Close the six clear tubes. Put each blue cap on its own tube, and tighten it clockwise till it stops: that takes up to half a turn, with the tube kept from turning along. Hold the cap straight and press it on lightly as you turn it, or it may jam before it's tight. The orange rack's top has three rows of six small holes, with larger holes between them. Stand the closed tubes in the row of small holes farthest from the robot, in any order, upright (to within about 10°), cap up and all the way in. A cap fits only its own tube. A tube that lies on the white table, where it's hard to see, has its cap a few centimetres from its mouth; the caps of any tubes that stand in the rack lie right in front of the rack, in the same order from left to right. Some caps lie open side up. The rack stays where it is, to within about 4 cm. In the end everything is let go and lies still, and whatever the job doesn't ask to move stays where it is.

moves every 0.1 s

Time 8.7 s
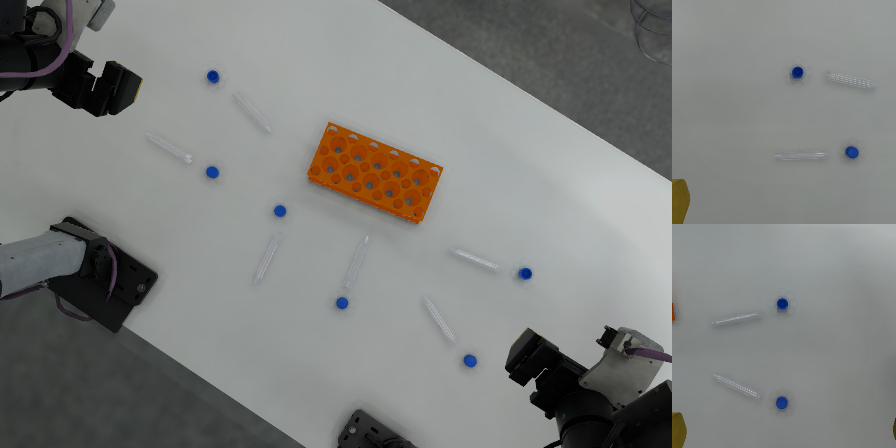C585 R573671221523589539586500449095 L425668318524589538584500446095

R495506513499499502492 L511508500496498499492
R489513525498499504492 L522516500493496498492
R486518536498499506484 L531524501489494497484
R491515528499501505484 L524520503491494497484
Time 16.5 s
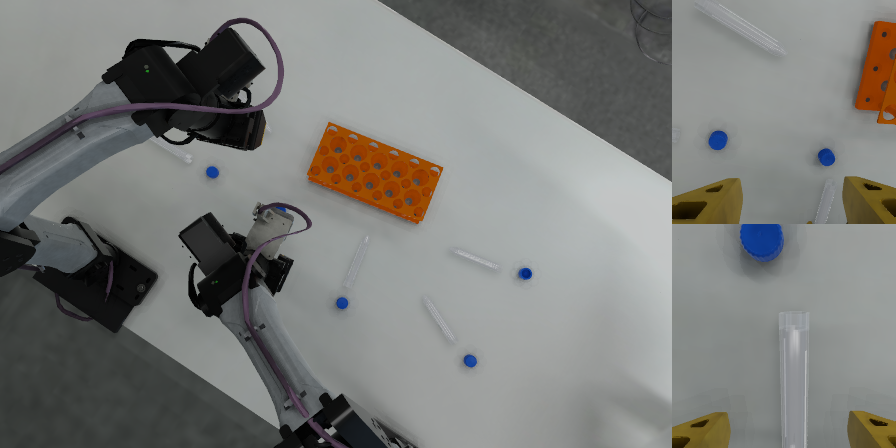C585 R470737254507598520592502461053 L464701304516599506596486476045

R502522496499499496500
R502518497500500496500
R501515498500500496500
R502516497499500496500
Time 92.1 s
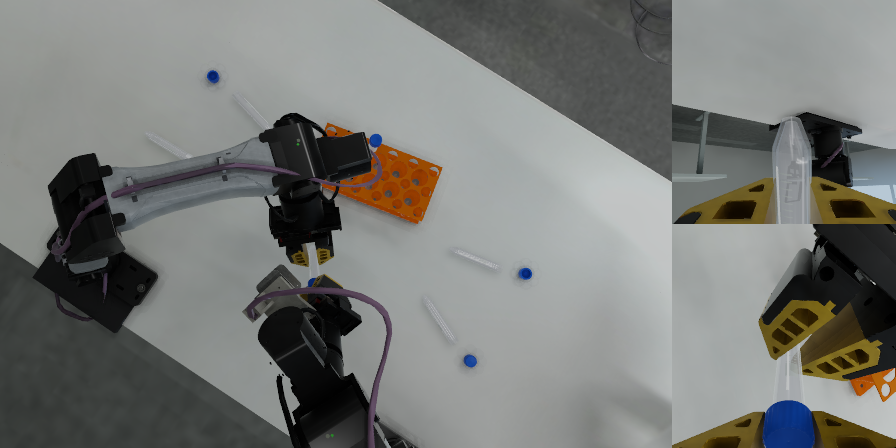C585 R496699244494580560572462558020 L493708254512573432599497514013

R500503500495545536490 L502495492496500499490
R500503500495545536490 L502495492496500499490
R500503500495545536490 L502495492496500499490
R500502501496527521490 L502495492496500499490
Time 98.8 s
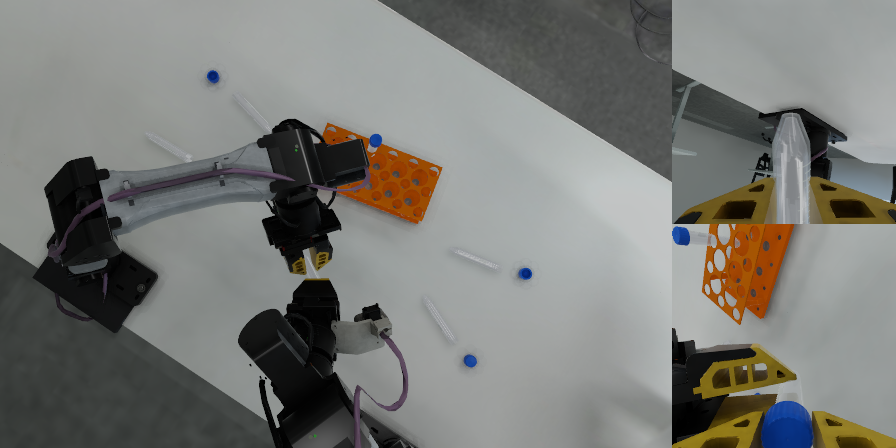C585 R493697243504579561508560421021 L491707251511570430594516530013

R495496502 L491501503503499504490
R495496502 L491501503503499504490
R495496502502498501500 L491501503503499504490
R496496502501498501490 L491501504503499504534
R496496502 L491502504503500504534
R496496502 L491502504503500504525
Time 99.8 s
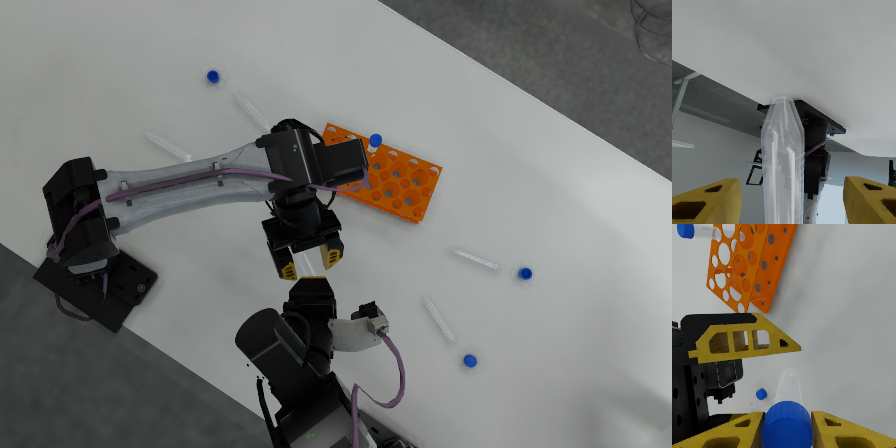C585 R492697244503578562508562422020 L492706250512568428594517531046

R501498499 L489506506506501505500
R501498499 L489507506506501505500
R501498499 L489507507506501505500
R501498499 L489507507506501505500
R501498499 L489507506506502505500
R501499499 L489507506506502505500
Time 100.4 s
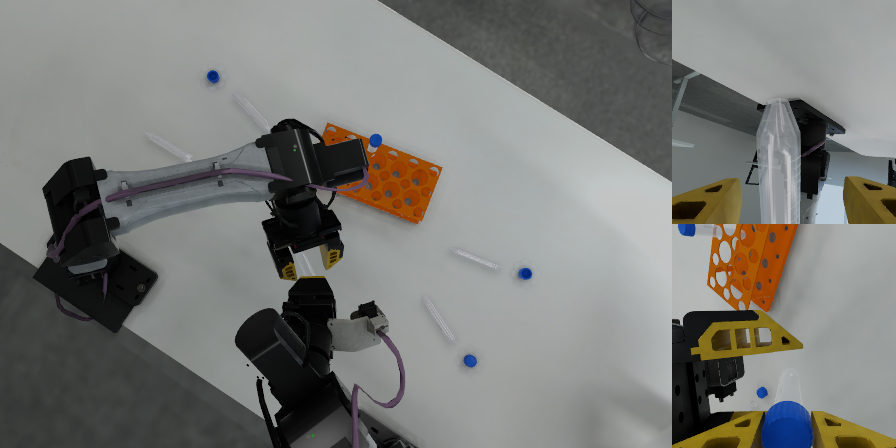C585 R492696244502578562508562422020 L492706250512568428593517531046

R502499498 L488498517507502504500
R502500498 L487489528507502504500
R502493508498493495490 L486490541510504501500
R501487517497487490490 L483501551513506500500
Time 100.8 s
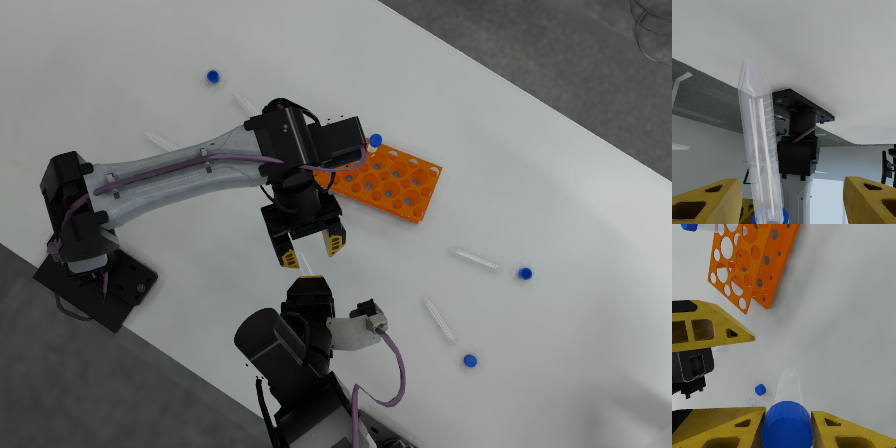C585 R491695245501579562512561422020 L493698257518569430594509533046

R500488516497488491490 L480515539512506504500
R503492515496486490490 L479527538514509505506
R504496512495485488490 L480533540516511504506
R505494515495485488490 L481535545518511502500
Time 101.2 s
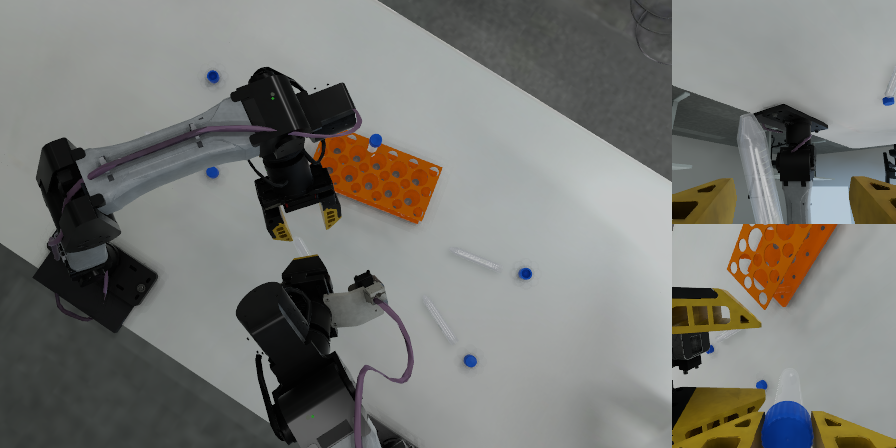C585 R491691252500579561527559424020 L491700266520573434595501530051

R504492517496484488490 L480536552519511501500
R505493516495483488490 L479536554521512501500
R506493516495483488490 L478538554521513501500
R506494516495483488490 L476540553521514502500
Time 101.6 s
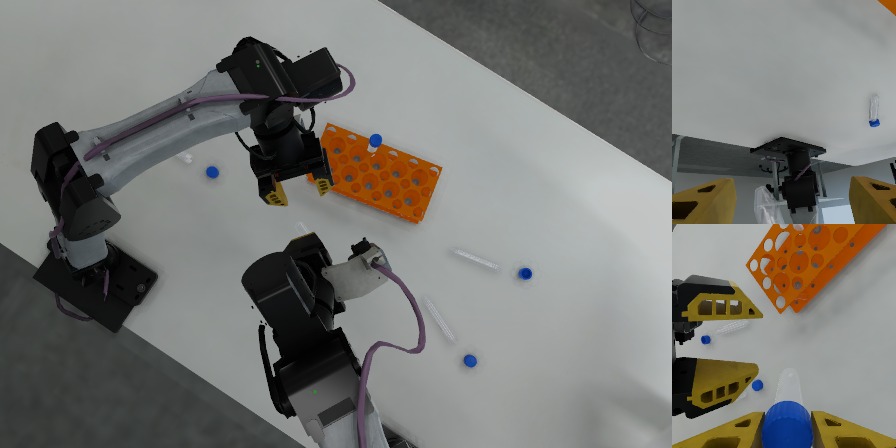C585 R492687258499581559544553428020 L488703280524579444596488524051

R506495516496482489490 L474540554521514503500
R507496516496482489490 L472541554521514505500
R505499510496487492490 L475536540517512507500
R505498511497487492490 L473535539516513508500
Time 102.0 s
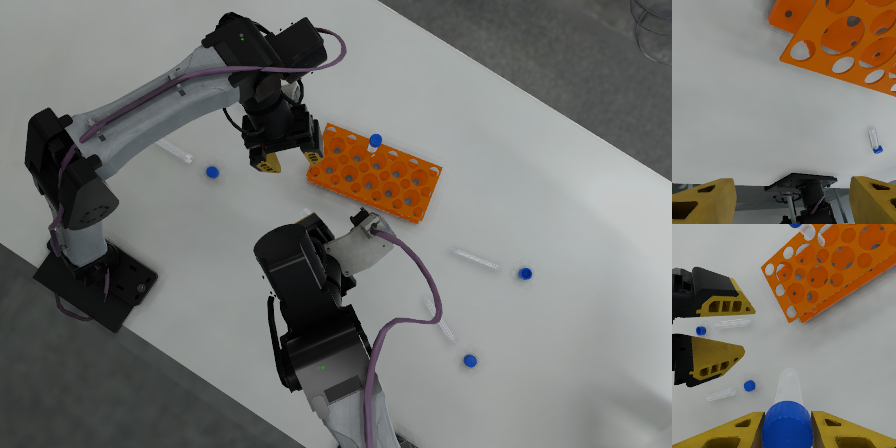C585 R494684263498582557558548434020 L485708292525585454597480515051

R506498512496486491490 L470535541517513508500
R509496517497484490490 L467536548518514508500
R507498513497488492490 L470533540515511509500
R507500511497487492490 L469531540515512510500
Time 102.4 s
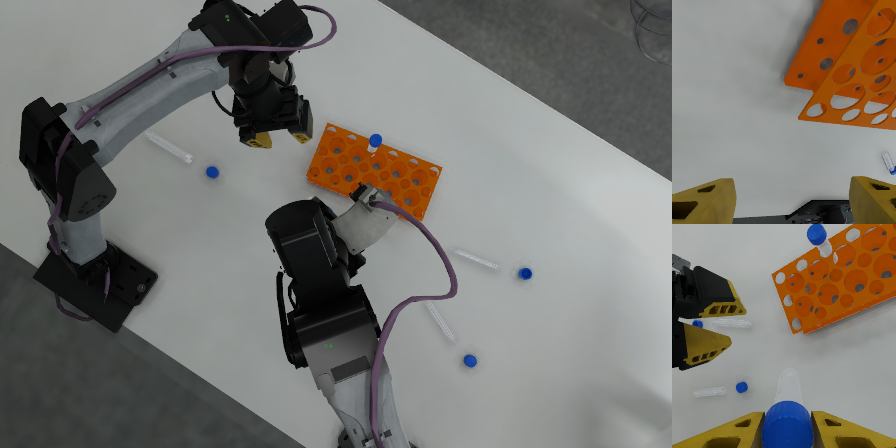C585 R496682268497583556569542442020 L481712303525589463597476506051

R507499512497486492490 L466532540515513511500
R510497517498485491490 L462534545516514511500
R508499513498488493490 L466531537513511511500
R508501511498487493490 L463531537514512512500
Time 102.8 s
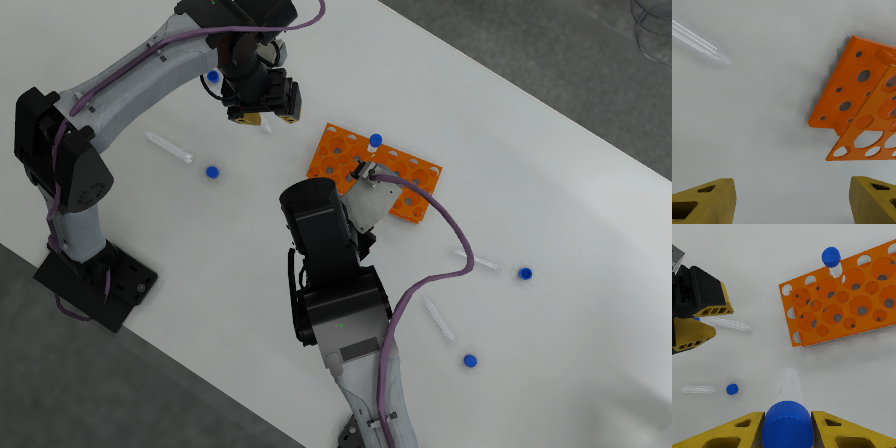C585 R499680273496583555579536451020 L475715313523593471597475497051

R508501512497486493490 L462530537514513513500
R511498517498484492490 L457531542515514514500
R509500513498488494490 L462528535512511513500
R509502511498487493490 L459529535512511515500
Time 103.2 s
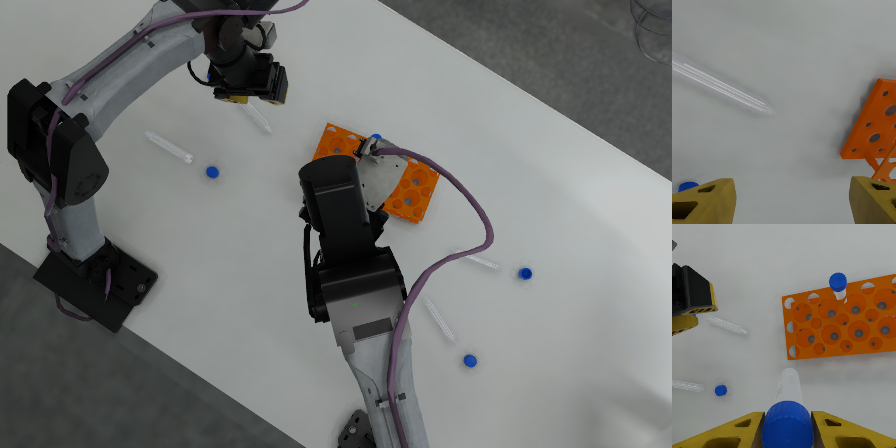C585 R502678278495584554587531461020 L469718322520596479596477487051

R509502511498486493490 L457529535512513516500
R512500516499484492490 L453530539513514516500
R510502512499488494490 L458527531510511515500
R511502512499486493490 L456528531510512516500
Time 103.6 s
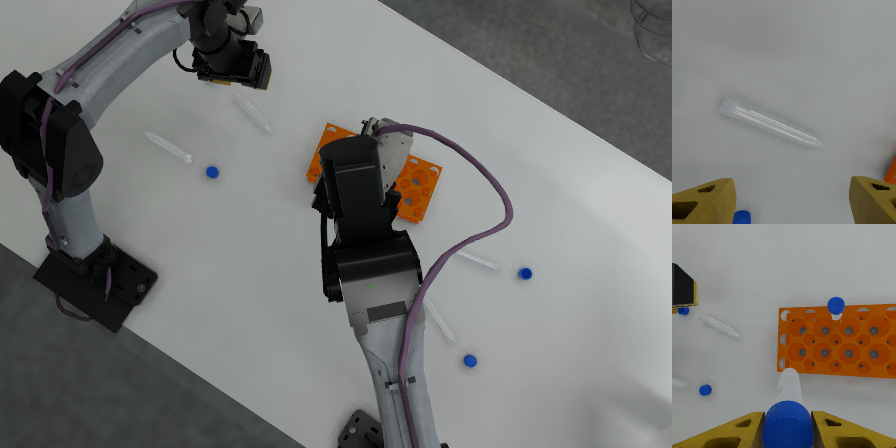C585 R506677282494584554592526471020 L462720329517598486596481479051

R511502513499484492490 L455528531510513517500
R514500516499484492490 L453528532510513518500
R519502518500481490490 L453533530509511518500
R521503519500478489490 L455537526508511518500
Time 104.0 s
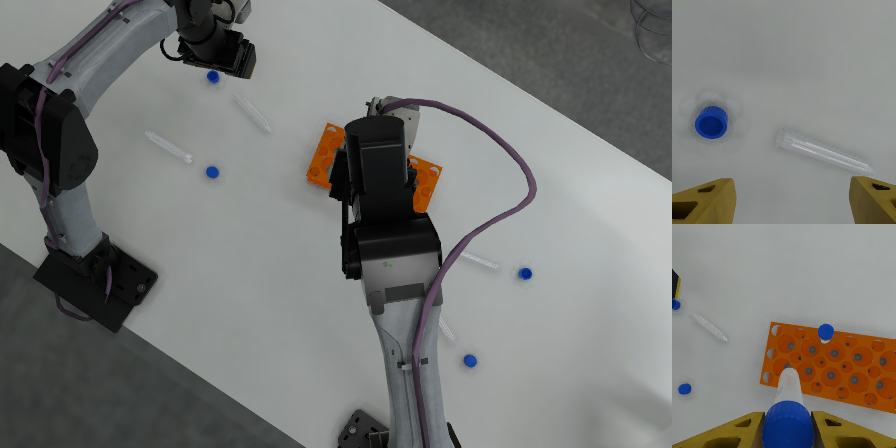C585 R511676287493584554597518484020 L455723337512599493595486470051

R524504520500476488490 L464533517505509516500
R525504521501474487490 L472526512503507515500
R525506518501473487490 L478519508503505513500
R525507516501473487490 L479516506502504513500
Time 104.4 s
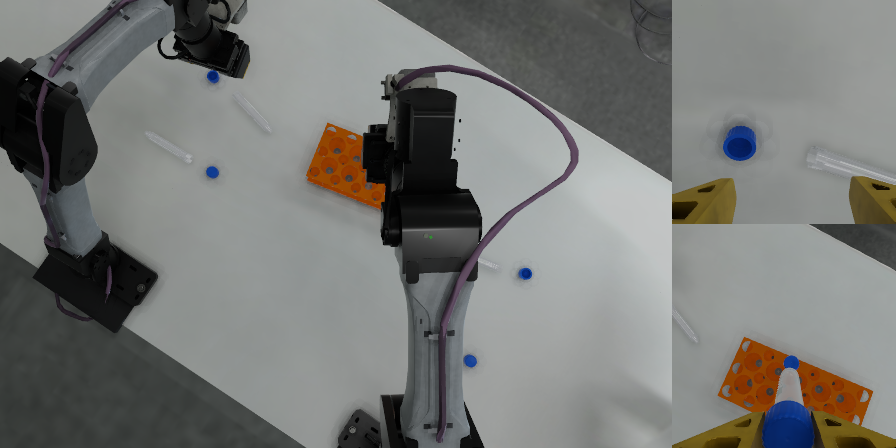C585 R522675295492583555600504509020 L452727340509599495593490465051

R523514513499474488490 L479516505502503513500
R520521512497476489490 L478516504501503513500
R512536507491481493490 L478516504501503513500
R506547503487487497490 L478516503501503513500
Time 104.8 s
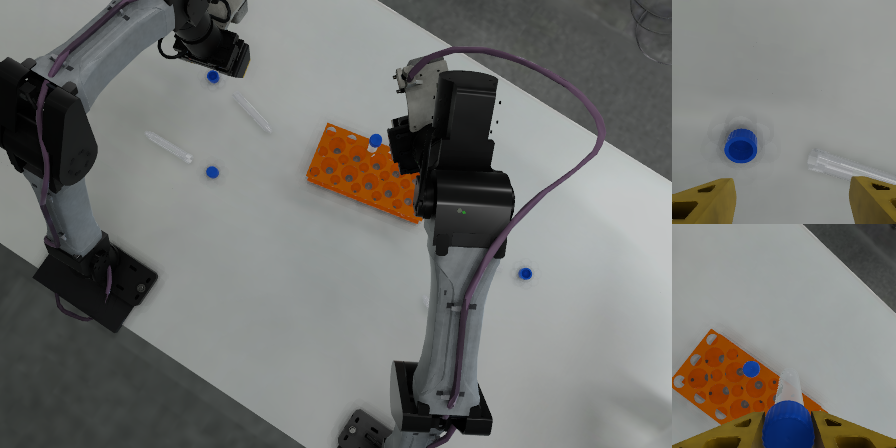C585 R530680299491585552596493528020 L452727340509599496593490465051

R501547500486491499490 L479516503501503513500
R499545497486494501490 L478516503501503513500
R500542497488497502490 L478516503501503513500
R500538497489498502490 L479516503501503513500
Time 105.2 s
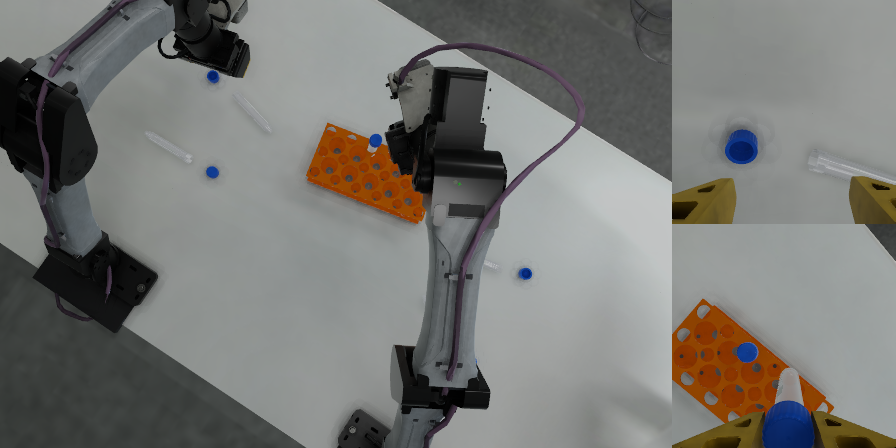C585 R530691299490591541594495535020 L452727340509600496593490465051

R500535497490499503490 L479516503501502513500
R500525499493500503490 L478516503500502513500
R500524499494500503490 L478516503500502513500
R500524499495500503490 L479516503500502513500
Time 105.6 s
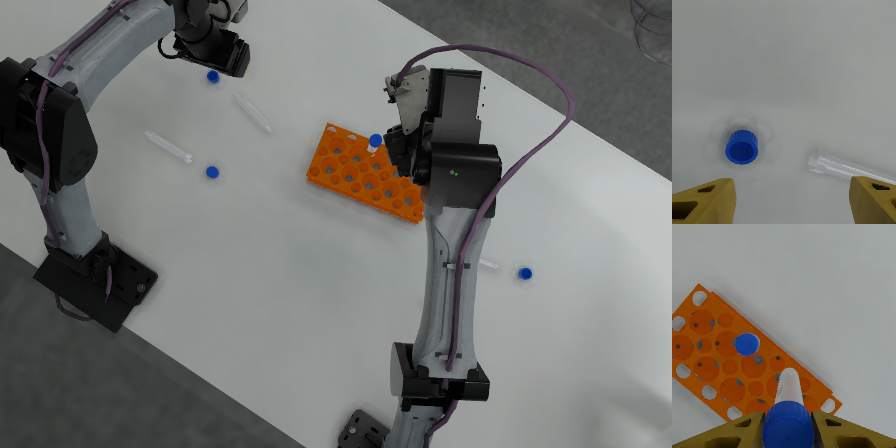C585 R530696298489593536594497535020 L452727340509600496593490465051

R500525499495500503490 L479516503500502513500
R500519500497500502490 L478516503500502513500
R500511501 L478515503501502513500
R501509501 L479515503501502513500
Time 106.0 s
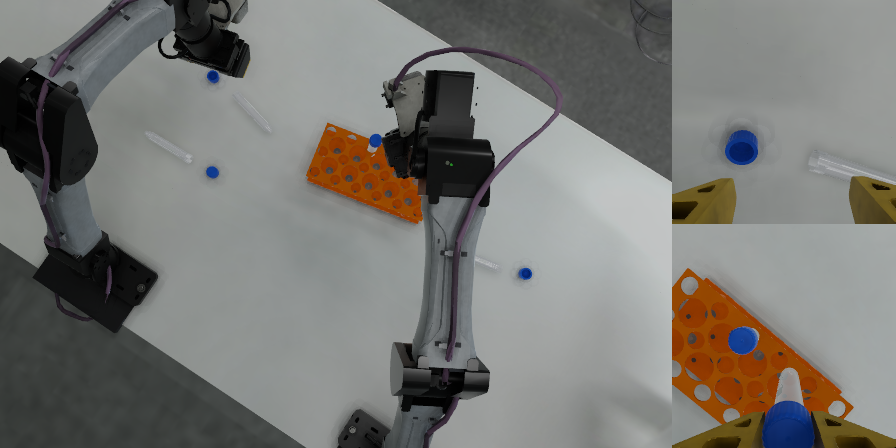C585 R530703298489594531593499536020 L452728340509600496593490465051

R500507499500501502490 L479515503501502513500
L479515503501502513500
R500492500503501502490 L479515503501502513500
R500492499502501502490 L479515503501502513500
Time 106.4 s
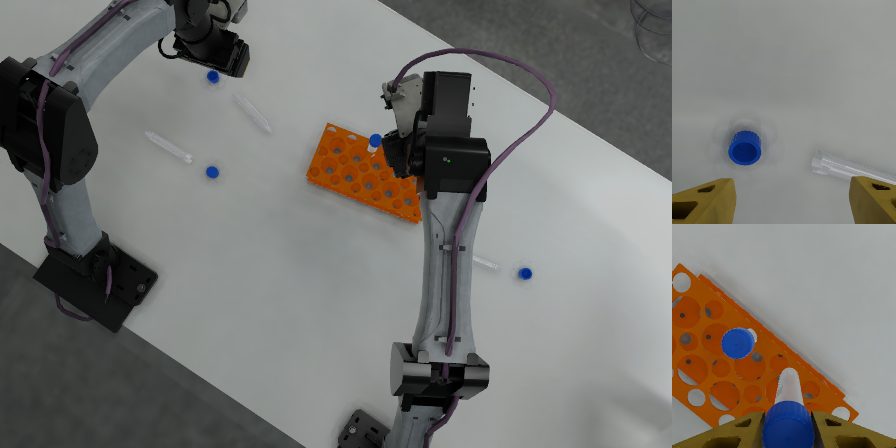C585 R530706298489595530593499536020 L451728340508600497593491465051

R500492498 L480514502500502512500
R500492497 L483511502500502510500
R500492497 L487506502501501507500
R500492497 L489502503502501505500
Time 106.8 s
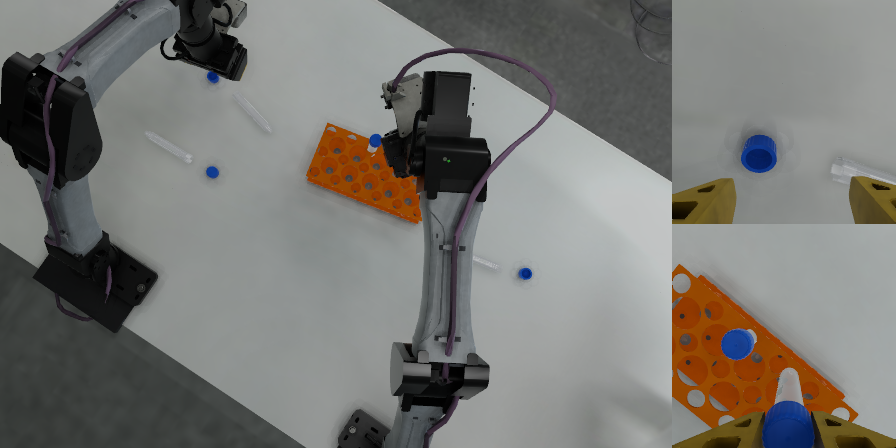C585 R530706298489595531593499536020 L449731340502600495593496463051

R500492497 L490501503502500505500
R500492497 L491500504502500505500
R500492497 L491499504502500504500
R500492497 L491499504502500504500
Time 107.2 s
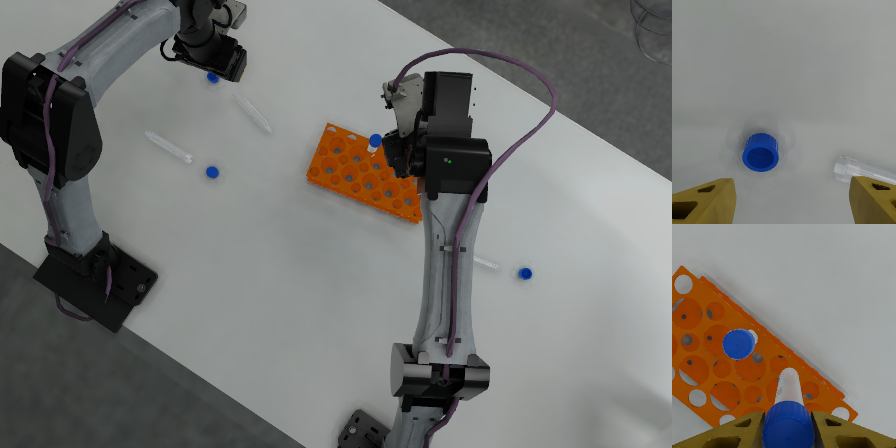C585 R530705298488594531593500536020 L449732340502600495593496462051

R500494498 L491499505502500504500
R500498498 L492499504502500504500
R499502499 L492499504502500504500
R500502499 L492499504502500504500
R500502499 L492499504502500504500
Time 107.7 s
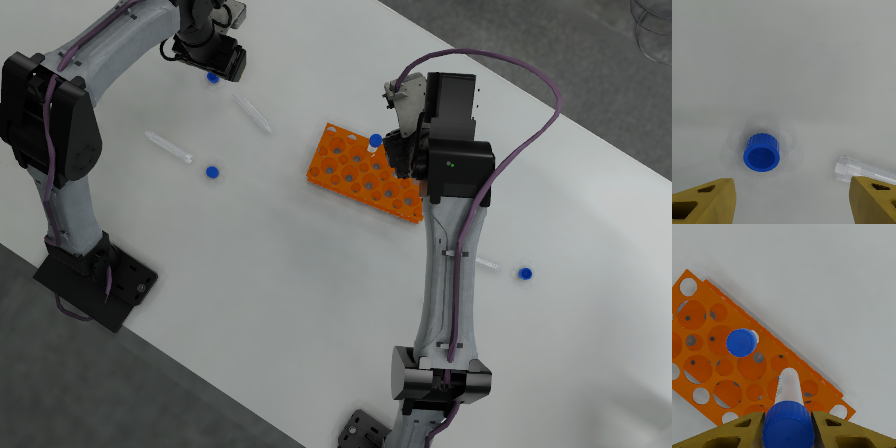C585 R530704298488594533593500536020 L449732340502600495593497462051

R500502499 L492499504502500504500
R500502499 L493499504502500504500
R500502499 L495499503502500503500
R500502499 L497499501
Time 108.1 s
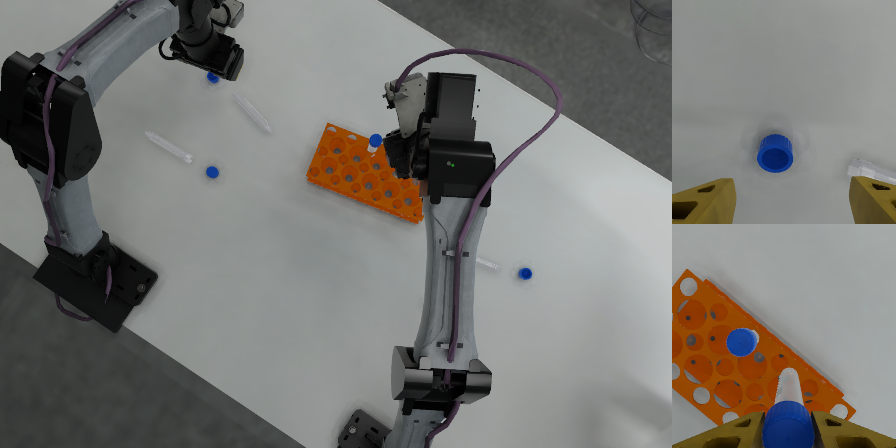C585 R530704298488594532594500535020 L447732341499600497593500462051

R500502499 L498499501
R500502499
R499502499
R500502499
R497504501 L496506499
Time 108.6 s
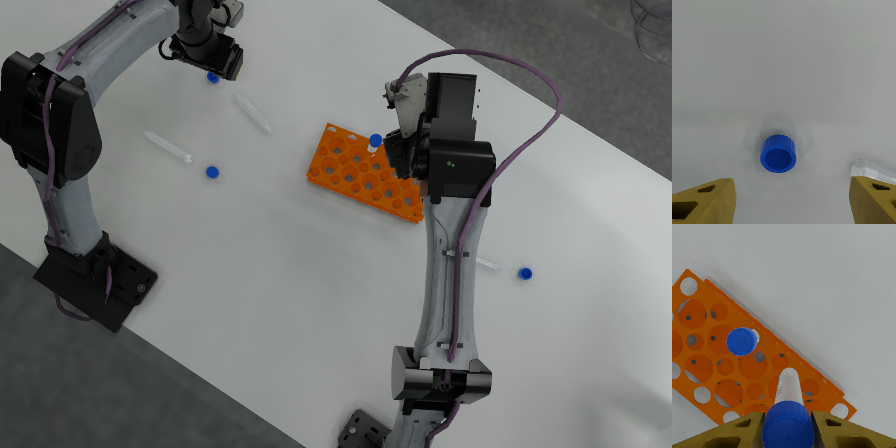C585 R530704298488594532594500535020 L447732341498600497593501462051

R495506502498500499490 L493513498
R494507502 L493515497
R494508503 L495512500
R495513504497500498490 L499508504503500498500
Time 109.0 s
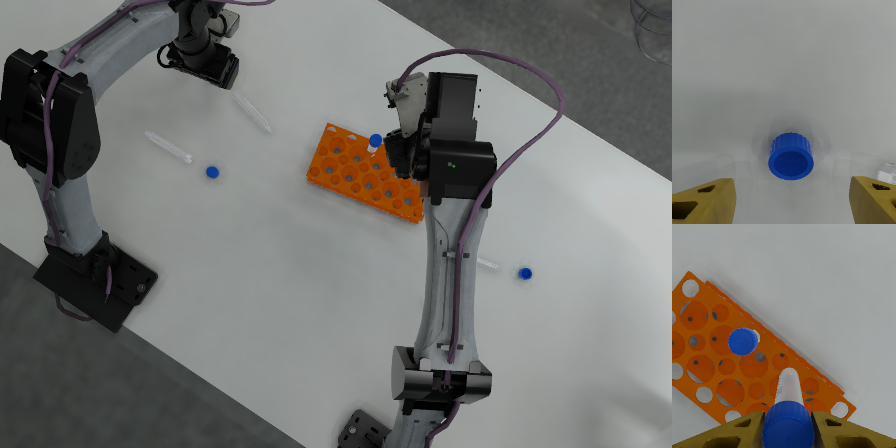C585 R530703298488594533594500534020 L444737339496600494593501462051

R494515504497499498490 L500506504503500498500
R494515504497499498490 L501504504503500498500
R495519504496499498490 L501505503
R496521504496500497490 L502506503
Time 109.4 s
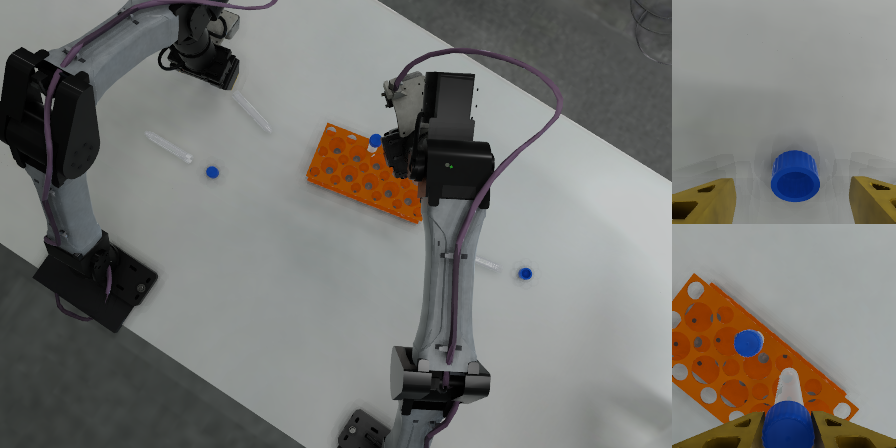C585 R529702298487594533594500534020 L444739339497600496593501462051

R496523505496500497490 L501507502
R496524505496500497490 L501506502
R496523505496499498490 L501505501
R497523505496500498490 L501502502
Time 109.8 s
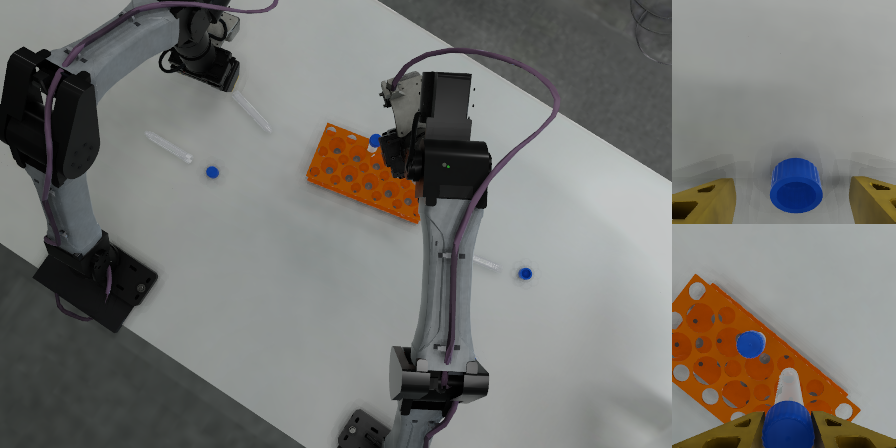C585 R528702298488594533594500534020 L444741339498600497593501462051

R498523505496500498490 L501502501
R498523505496500498490
R498523505496499498490
R498523505496499498490
R498523505496499498490
R498523505496499498490
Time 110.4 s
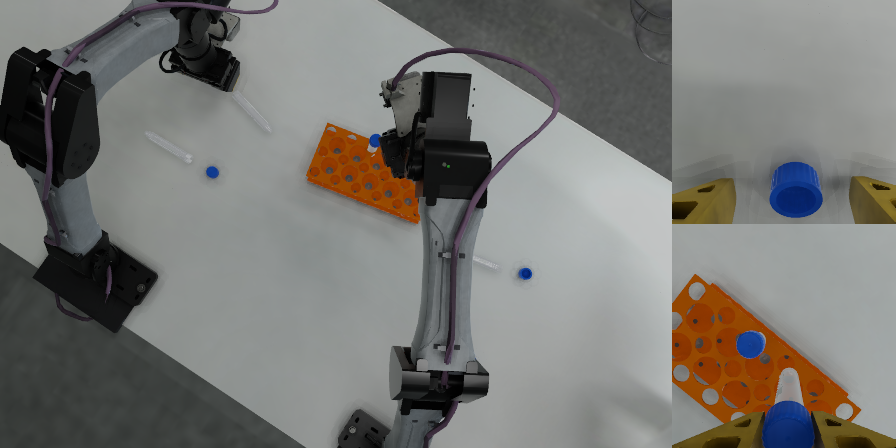C585 R528702298488594533594500534020 L444741339498600497593501462051

R498523505496499498490
R498520504497499498490
R498511503
R499502501
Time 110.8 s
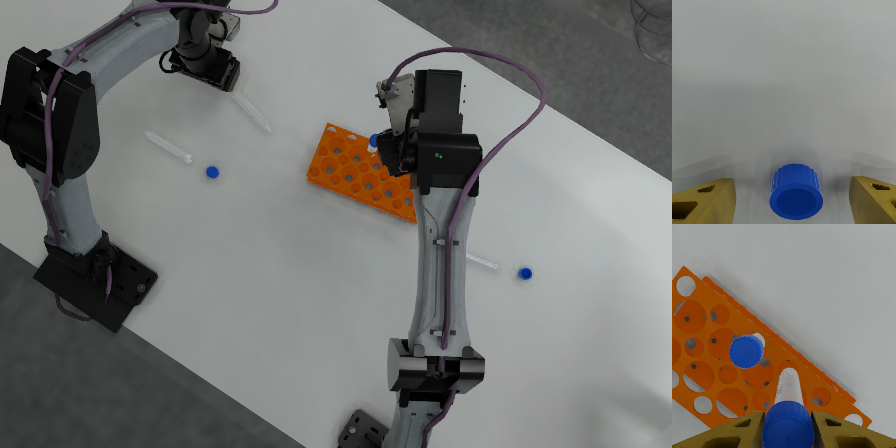C585 R528708299488595529594501535020 L444741340498600497593501462051

hold
hold
hold
hold
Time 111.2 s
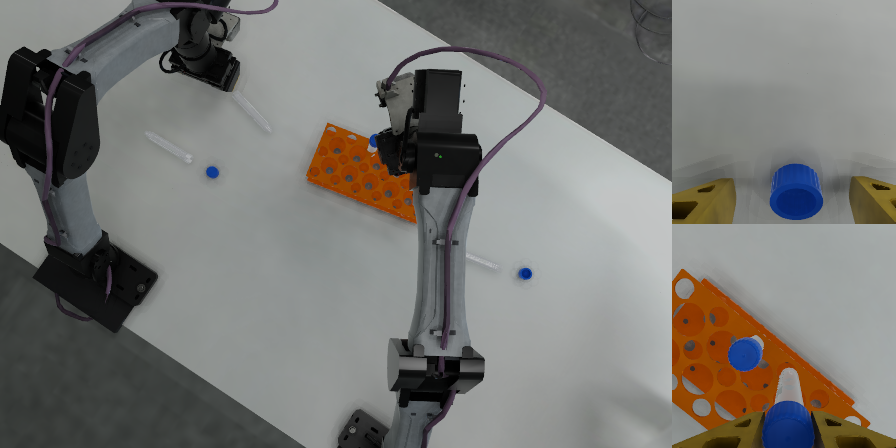C585 R528708299489595530594500535020 L444741340498600497593501462051

hold
R500502500 L500500500499500500492
R498505500 L500500500499500500492
R498509500 L500500500500500500484
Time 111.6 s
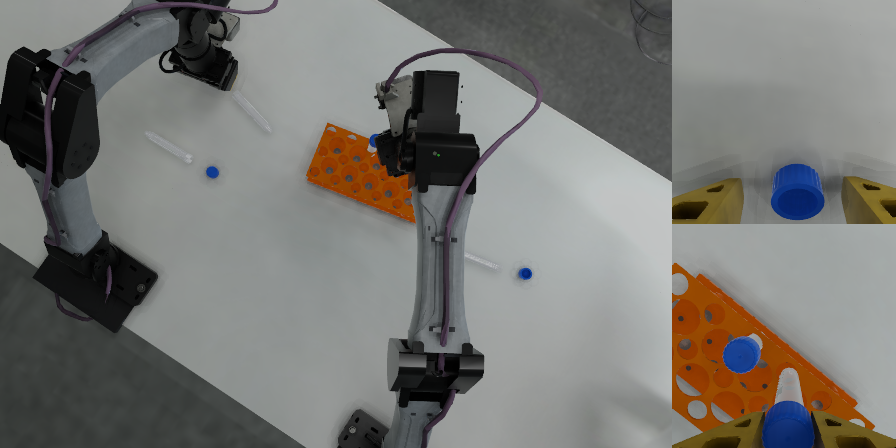C585 R527712299489596528594501535020 L444741340498600497593501462042

R498508501 L501500501500500500484
R499504502 L501500501500500500484
R500499502504501499490 L501500501500500500484
R500497503505501500490 L501500501500500500484
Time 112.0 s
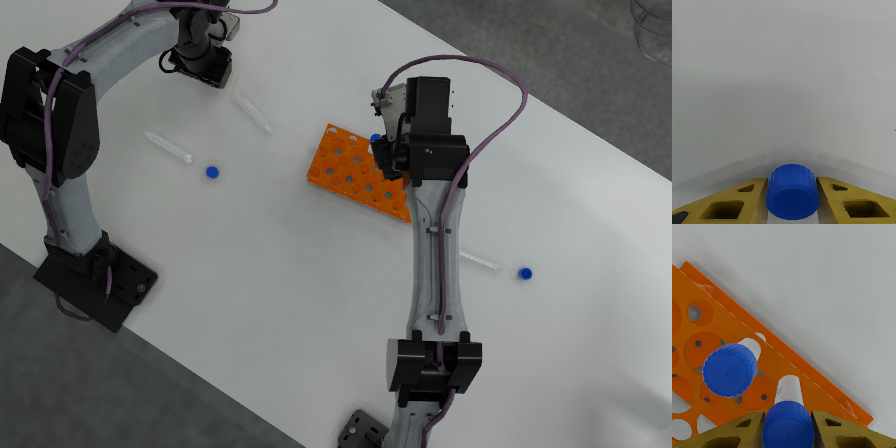C585 R527719299489596525594501535020 L444741340498600497593501463021

R500495503506500500490 L501500501500500500487
R500497501504500500490 L502494501500500500487
R500493501504500500490 L501489501500500500492
R500494501 L501485501500500500492
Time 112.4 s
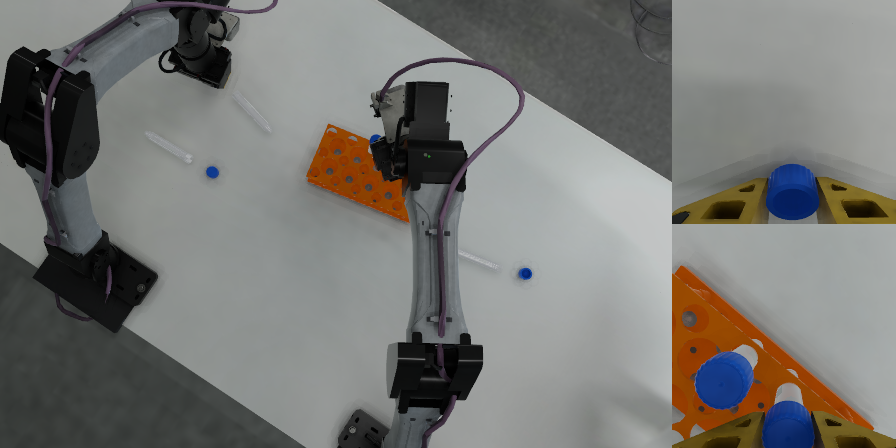C585 R527721299490596527594500535020 L443741339498600497593501463020

R500495500 L502483502500500500492
R500495500 L502482502
R500496500 L502482502
R500497500 L501483501
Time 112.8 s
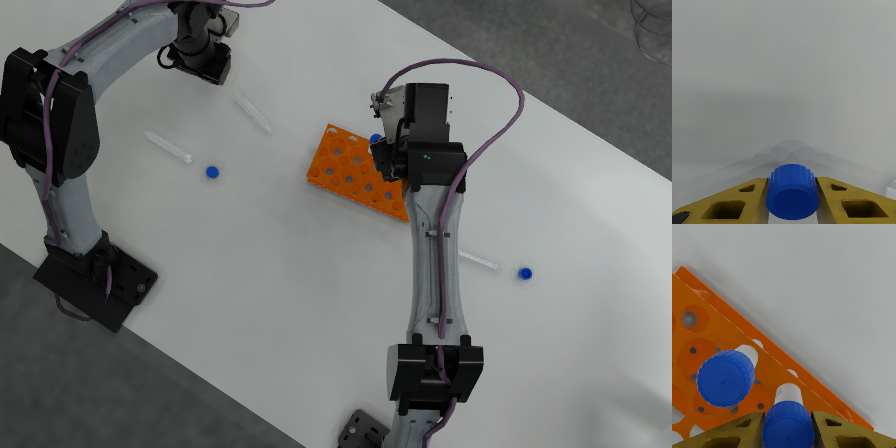C585 R527721299490595528594500535020 L444738340497600496593501462020

R500498501 L501482500
R500498501 L501484501
L502485501
L502486502
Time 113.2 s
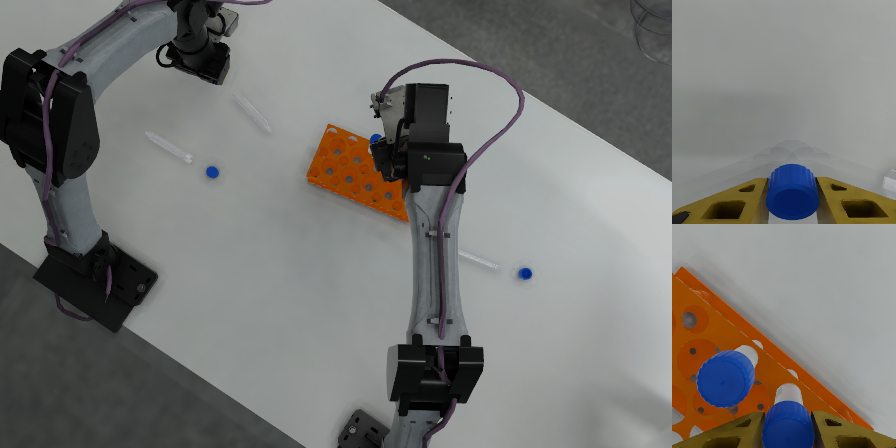C585 R527721299490595528594500535020 L443737339497600495593501462020

R500498500 L502487503503500498490
L502487503503500498490
L503487503503500498490
L502487503503500498490
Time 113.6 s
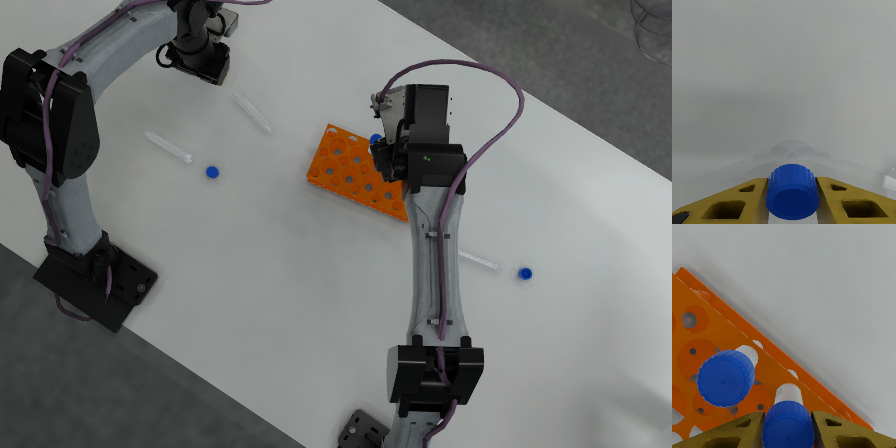C585 R527721299490595529594500535020 L443737339497600495593501462020

R500498500 L502487503503500498490
L502487503503500498490
L502487503503500499490
R500498500 L502487503503500499490
L502487503503500499490
L502487503503500498490
L503487503503500498490
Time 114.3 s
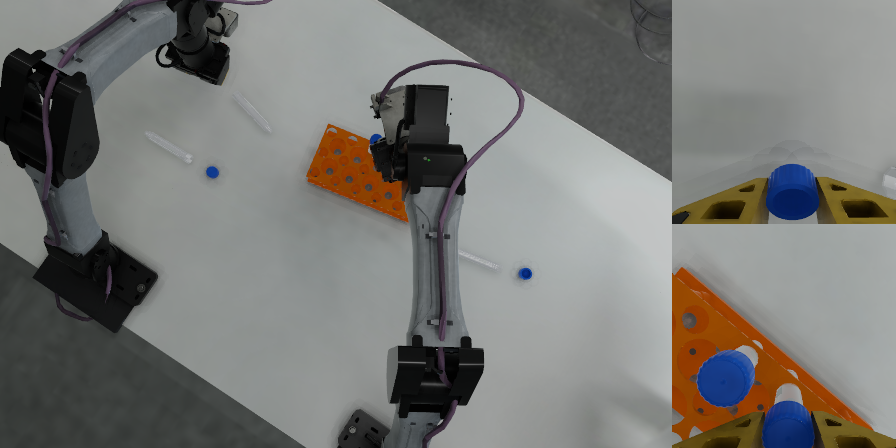C585 R527721299490595529594500535020 L443737339497600495593501462020

L503488503503500498490
L502490503
L502491503
L502491503
L502491503
L502491503
L502491503
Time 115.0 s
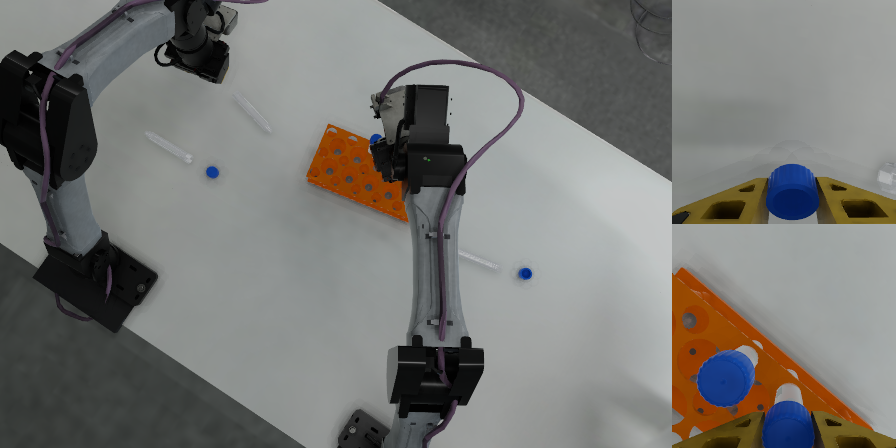C585 R527721299490595529594500535020 L444736340497600496593501462020

L501494502
L500497500
hold
hold
hold
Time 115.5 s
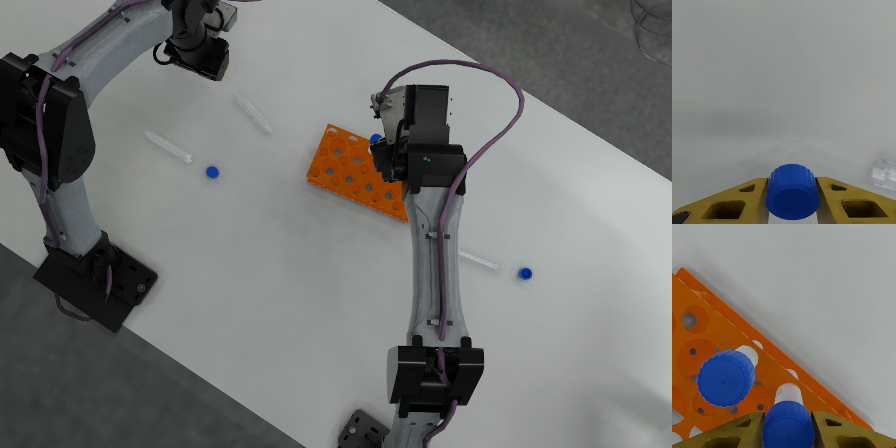C585 R527721299490595529594500535020 L444734340498600498593501463020

R500499500500500500521
R500499500500500500521
R500499500500500500515
hold
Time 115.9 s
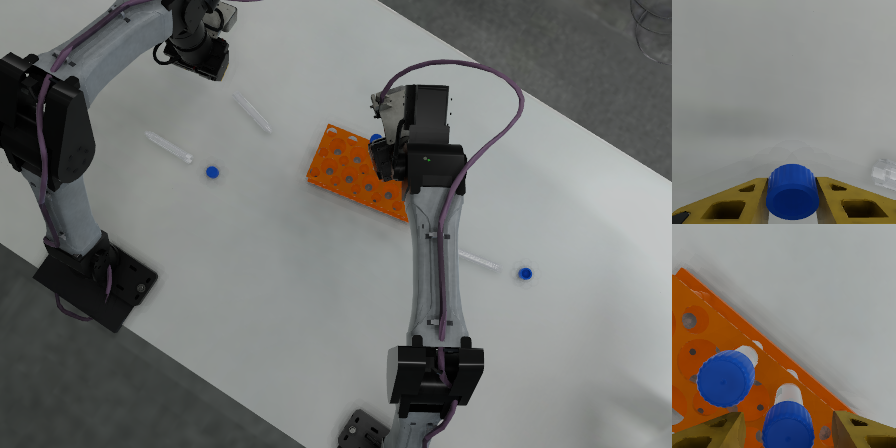C585 R527721299490595529594500535039 L444734340498600498593501463020

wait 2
R500489501
R500479501
R500469501
R500470500
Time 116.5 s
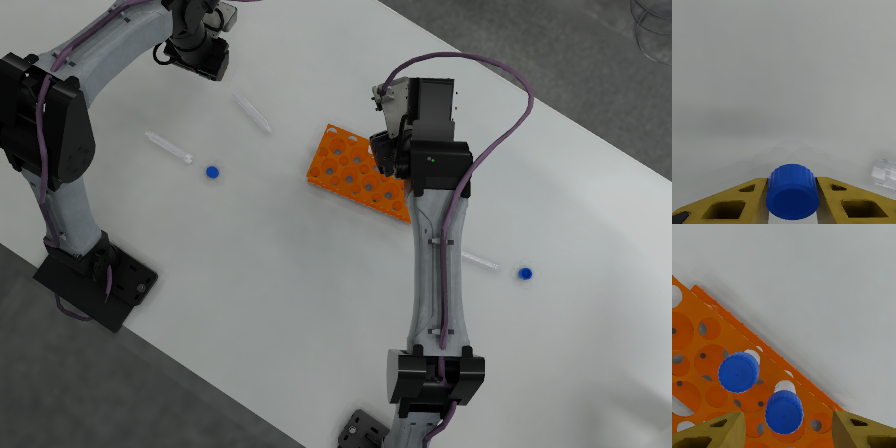C585 R527711301490594534594498535039 L444734340498600498593501463020

R498478498499501501500 L514497495501497494490
R497487498499502503500 L528493490502493487490
R497501497497502503500 L530493489502493486490
R493500504502502506505 L538490487501492483490
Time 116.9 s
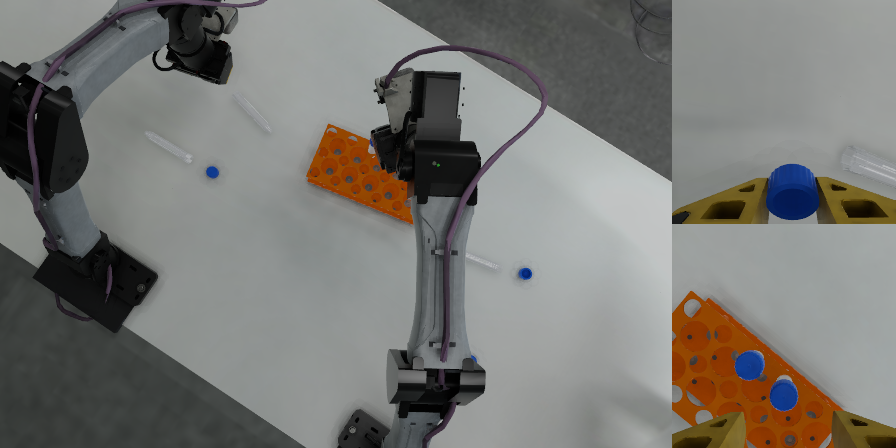C585 R527704301490593536594497534039 L447732338504600499594495466020

R488495510507503509505 L544490486501491480490
R488493512509503510500 L538493487500492482490
R484486514513503512500 L539490485499492481490
R482479518518503514500 L542487485499492479490
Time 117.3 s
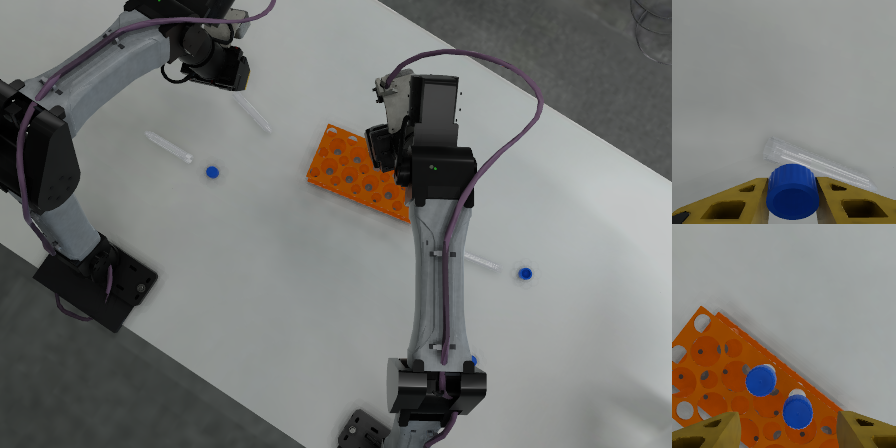C585 R525706302485591540595502531044 L456728333520598501594481473020

R483479517517503513500 L538488486498493481490
R482477517519502514500 L540485482497493479490
R481476517520502515500 L541483480496494478490
R483480513518501515500 L536485481495495480490
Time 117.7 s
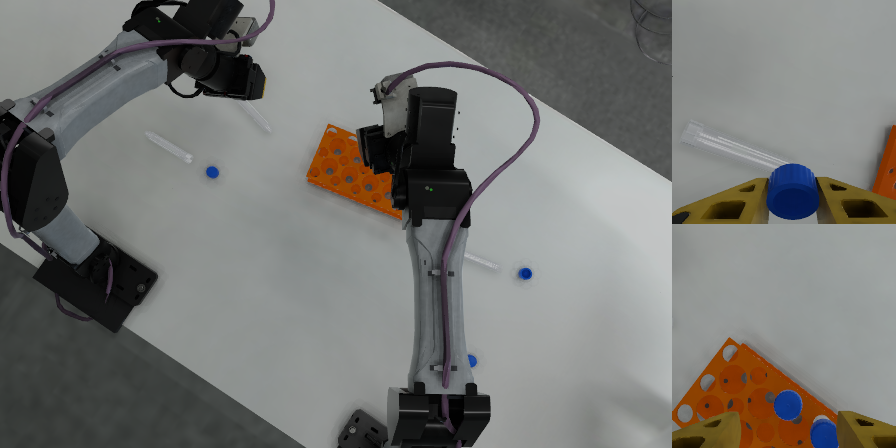C585 R520704303476582553596510528044 L466724326538592501591463480020

R482476512519501515500 L537481478494496479490
R481473510520500516500 L538479477493496478490
R482474508519500515500 L534481476493497479490
R481472504520498515500 L534478474492498479490
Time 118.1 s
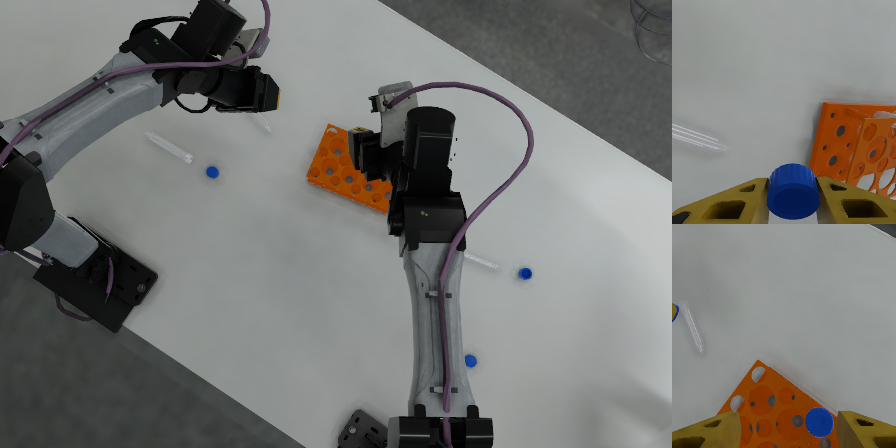C585 R515702303468571563594518527044 L474718319554584497583446487020

R481471502520498516500 L534476472491499478490
R482473499519497515500 L531477473491500480490
R481471496519496515500 L529475470490502480490
R481470492520496515500 L528473468489503479490
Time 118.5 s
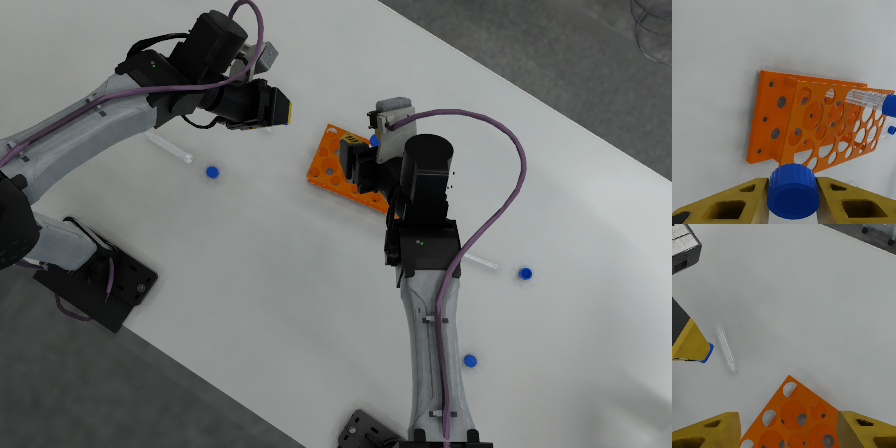C585 R511700301461559570592525530044 L480713311565575492575434492020

R482472490519495515500 L525475468490503481490
R482471485519495515500 L523474465489505481490
R482470483520494515500 L521472463488506481490
R483472481518494513500 L518473465488506482490
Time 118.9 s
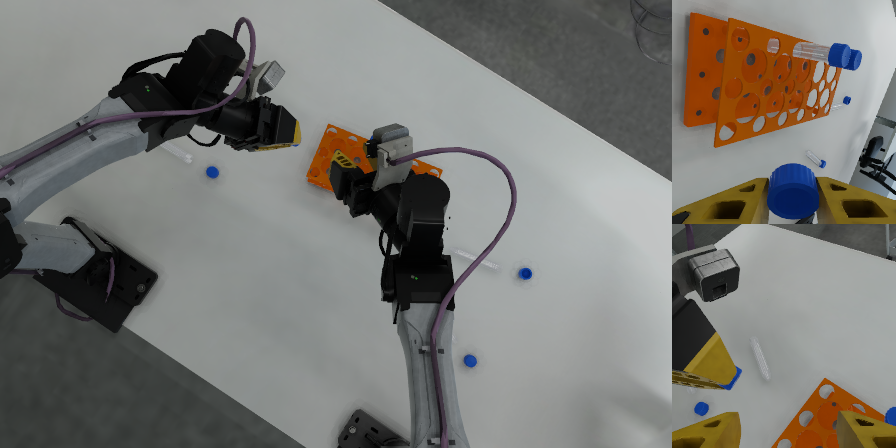C585 R506697293451543576587534537044 L485706299577562482562422499020

R483471476519492513500 L515472462487507482490
R484471473519492513500 L513471460487509483490
R485474471518492512500 L511473461487509484490
R485475468518491512500 L508472461487511484490
